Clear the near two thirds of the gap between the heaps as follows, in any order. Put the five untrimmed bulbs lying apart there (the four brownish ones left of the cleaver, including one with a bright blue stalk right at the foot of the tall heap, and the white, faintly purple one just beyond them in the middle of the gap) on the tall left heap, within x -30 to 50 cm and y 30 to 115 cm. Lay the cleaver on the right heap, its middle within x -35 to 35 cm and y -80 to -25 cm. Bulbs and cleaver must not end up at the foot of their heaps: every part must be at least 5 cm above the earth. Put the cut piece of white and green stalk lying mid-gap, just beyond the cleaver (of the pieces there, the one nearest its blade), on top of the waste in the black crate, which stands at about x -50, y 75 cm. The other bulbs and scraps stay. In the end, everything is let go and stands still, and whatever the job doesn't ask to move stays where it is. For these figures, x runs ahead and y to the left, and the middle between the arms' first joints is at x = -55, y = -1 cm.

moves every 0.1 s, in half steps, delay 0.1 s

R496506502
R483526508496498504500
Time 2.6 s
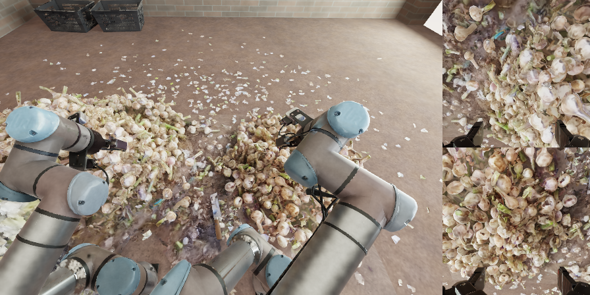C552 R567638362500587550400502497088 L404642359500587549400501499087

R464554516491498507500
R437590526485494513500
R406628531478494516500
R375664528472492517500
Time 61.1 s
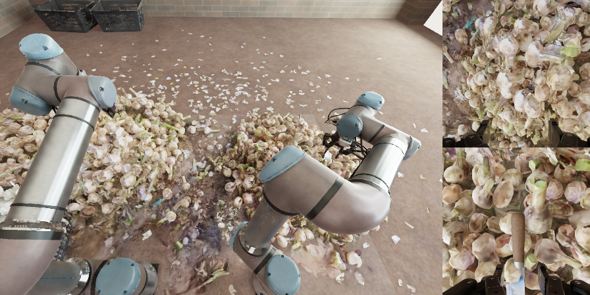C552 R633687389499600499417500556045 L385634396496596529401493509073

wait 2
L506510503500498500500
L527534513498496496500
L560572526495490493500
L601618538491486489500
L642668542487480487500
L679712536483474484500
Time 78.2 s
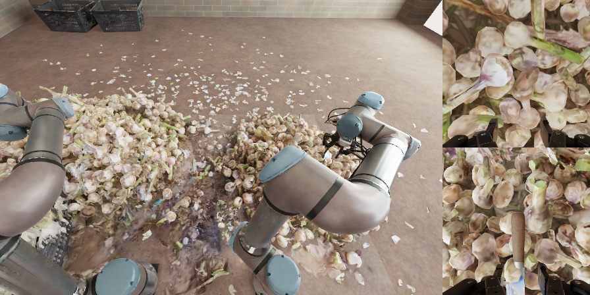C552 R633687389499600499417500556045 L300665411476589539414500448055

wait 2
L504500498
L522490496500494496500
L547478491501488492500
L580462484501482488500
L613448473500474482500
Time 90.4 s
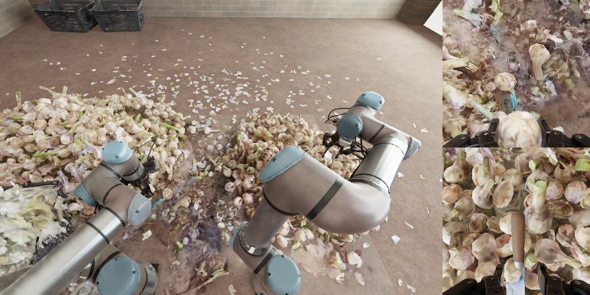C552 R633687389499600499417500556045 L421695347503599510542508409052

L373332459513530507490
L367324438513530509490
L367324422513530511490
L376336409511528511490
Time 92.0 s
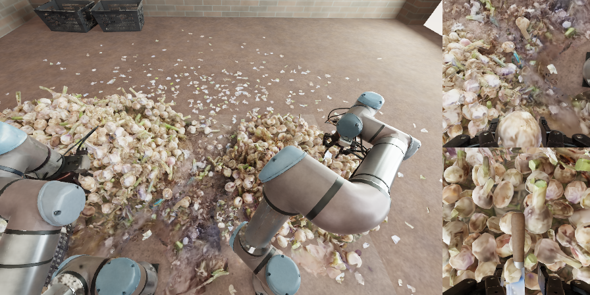C552 R633687389499600499417500556045 L389652328499598521515521403052

L499494510502502500490
L498486524502508500490
L494476542502512502490
L490466559504520502490
L482458579504524502490
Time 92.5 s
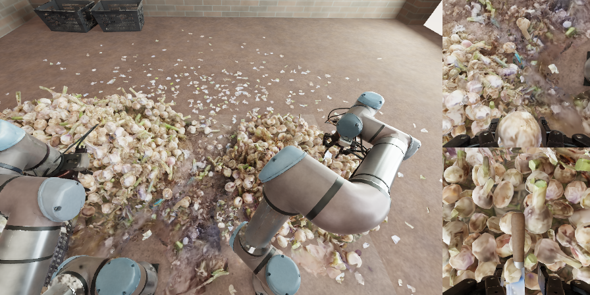C552 R633687389499600499417500556045 L389650330499598521512521403052

L474452596506530505490
L464450615508536505490
L453448630507540507490
L441448647509544507490
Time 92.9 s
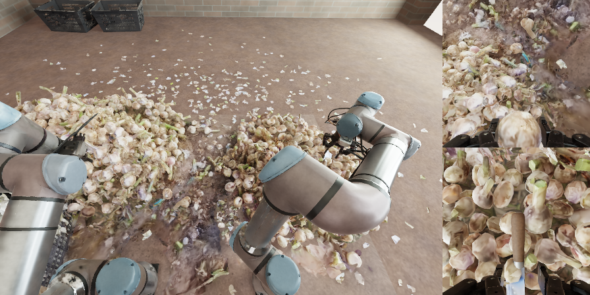C552 R633687389499600499417500556045 L386644341500597523500523403052

L426452659511546509490
L409458670513550511490
L390466678513552513490
L369476682515554516490
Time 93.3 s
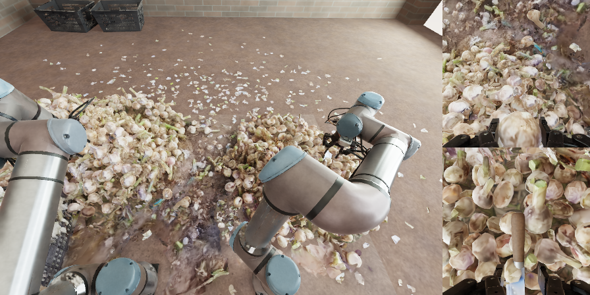C552 R633687389499600499417500556045 L378638359502596527481527406052

L351488684514556518490
L333500680516556520490
L316512674516556522490
L300526665516556522490
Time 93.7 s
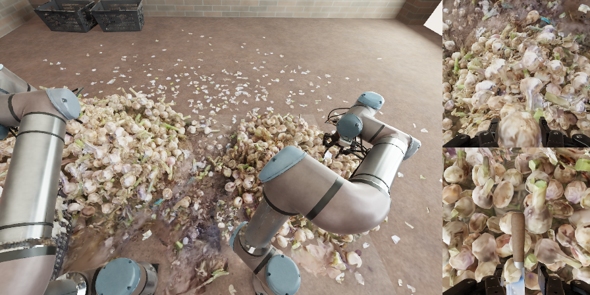C552 R633687389499600499417500556045 L361636381502594533458531415052

L343526623512542517490
L334536612512540519490
L327544603512540521490
L307556601512542523490
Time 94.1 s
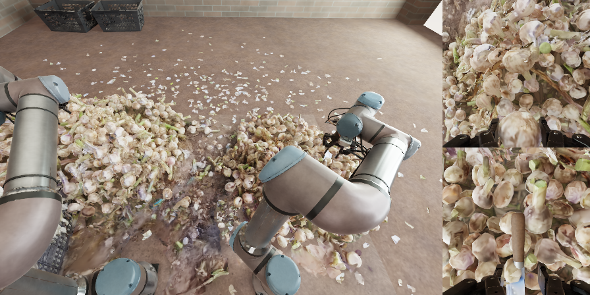C552 R633687389499600499417500556045 L340638398502593538439531427052

L293566596512544525490
L287574583512544525490
L292578570512542525490
L302580554512540525490
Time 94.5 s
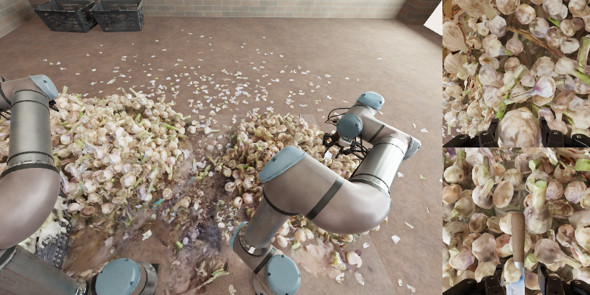C552 R633687389499600499417500556045 L316645409500591542424527441052

L317578542510536523490
L338574530508530521490
L361566520506526519490
L390554513505520515490
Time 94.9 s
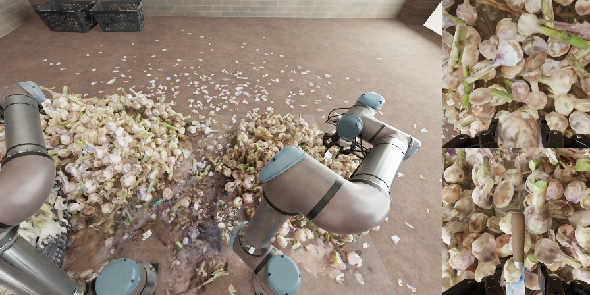C552 R633687389499600499417500556045 L294654415498588547414522454052

L421542510503514512490
L451528507501508508490
L471518505502504504490
L485510505
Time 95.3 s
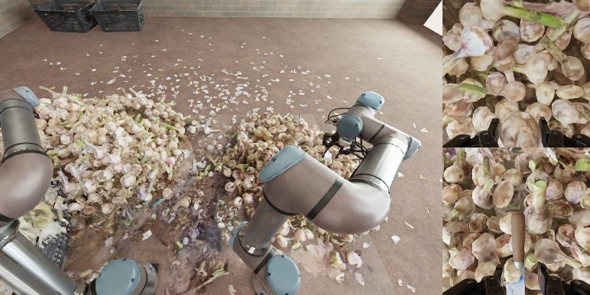C552 R633687389499600499417500556045 L283659416496588548410518461052

L494508503
L498506504
L500504502
L500504502
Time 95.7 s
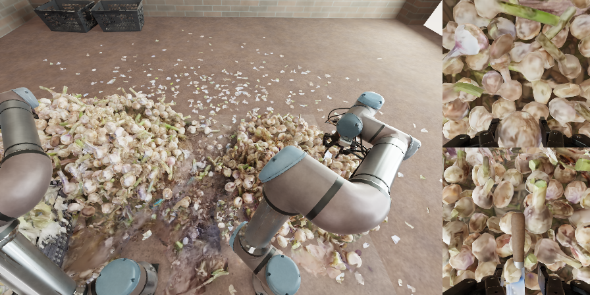C552 R633687389499600499417500556045 L282660416496587549409517461052

L500504502
hold
hold
hold
hold
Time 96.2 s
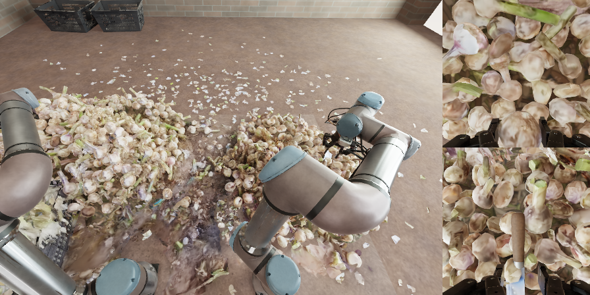C552 R633687389499600499417500556045 L281660416496587549409517461052

hold
L504536500
L513606495
L517642492
L517624492
L513586491
L509546495
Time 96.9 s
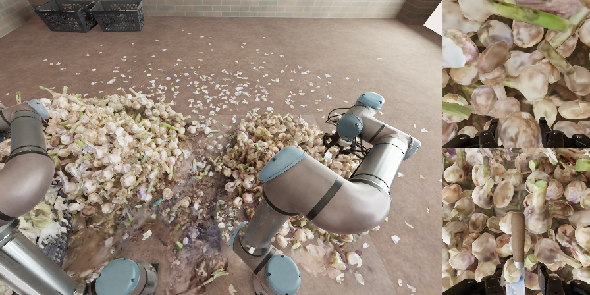C552 R633687389499600499417500556045 L283674416496587548410518461052

L506520497
L504506498
hold
hold
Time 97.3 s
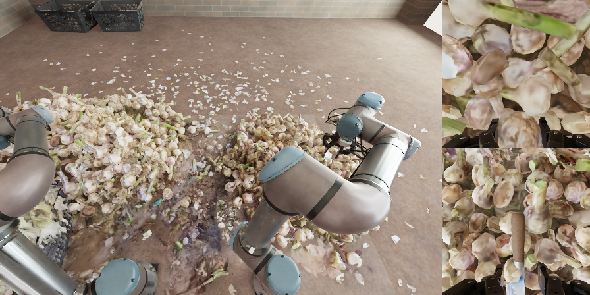C552 R633687389499600499417500556045 L283679415496587548410517461052

hold
hold
hold
hold
L498498500500500500515
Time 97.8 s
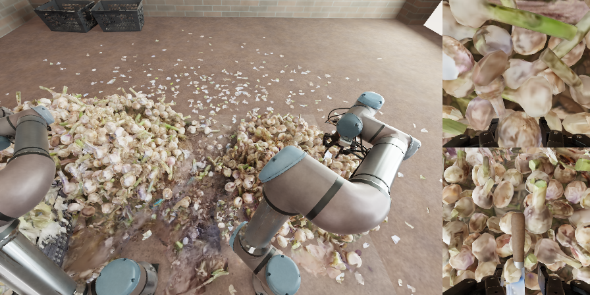C552 R633687389499600499417500556045 L284679415496587548409517461052

L498498500500500500515
L498498500500500500515
L498500500500500500515
L498500500500500500515
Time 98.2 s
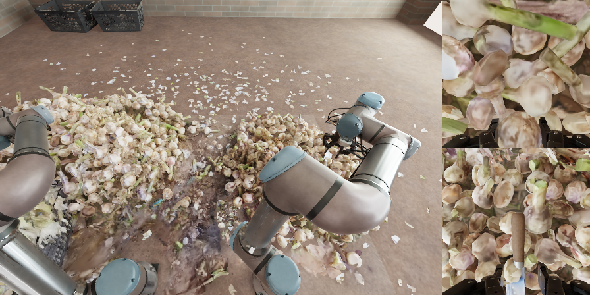C552 R633687389499600499417500556045 L284678415496587548409517461059

hold
hold
hold
hold
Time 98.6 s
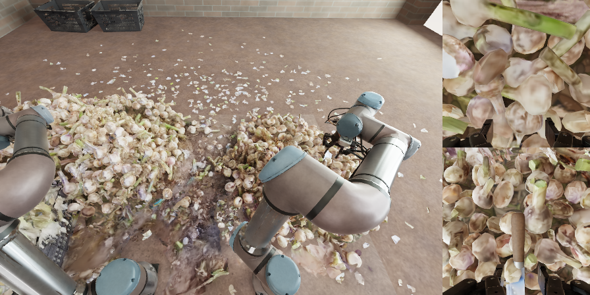C552 R633687389499600499417500556045 L284678415496587548409517461067

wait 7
L496462504
L487392507
L483354506
L485370505
L490406503
L496446500
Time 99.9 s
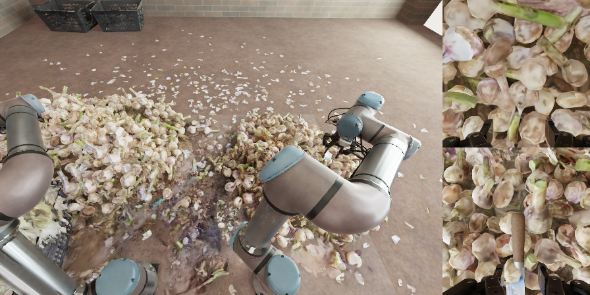C552 R633687389499600499417500556045 L282665416496587548409517461067

L498472500
L498486500
L498492500
hold
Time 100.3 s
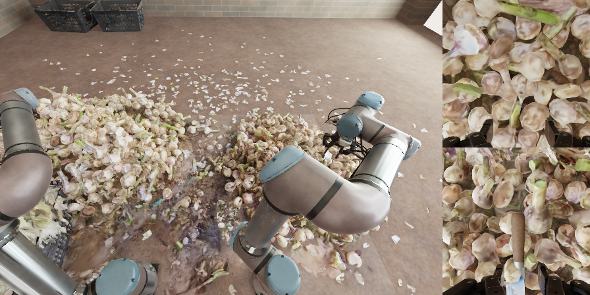C552 R633687389499600499417500556045 L282660416496587548409517461067

hold
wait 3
L508500501
L530492503500496498500
L564480506499492494500
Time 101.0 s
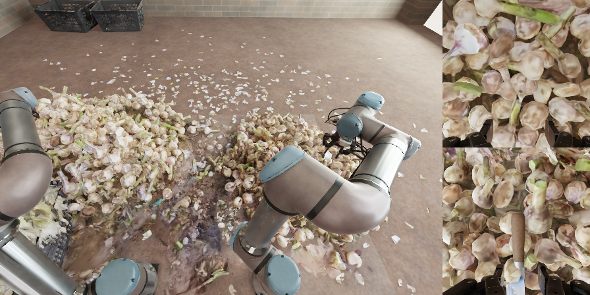C552 R633687389499600499417500556045 L281660416496587548409517461067

L608460509497488492500
L648444507495482487500
L689436499494478483500
L720428488492474481500
